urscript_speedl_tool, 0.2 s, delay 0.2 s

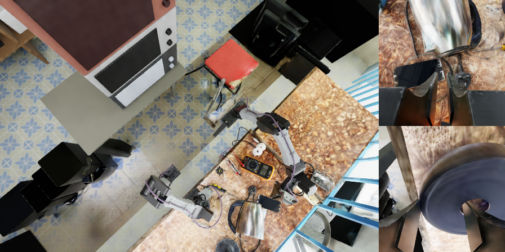R 23 1244 -236, 12 99 12, 69 0 -73, 60. L 456 1097 -191, -50 42 -76, -84 -1 54, 13. Camera 1271, 0 98 18, 100 0 0

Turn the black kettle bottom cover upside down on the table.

speedl(in_tool([0.000, -0.001, -0.002, 0.00, 0.00, 0.00]), a=5) # right
rq_move(137) # right
speedl(in_tool([0.000, 0.000, 0.000, 0.00, 0.00, 0.00]), a=5) # left
rq_move(220) # left
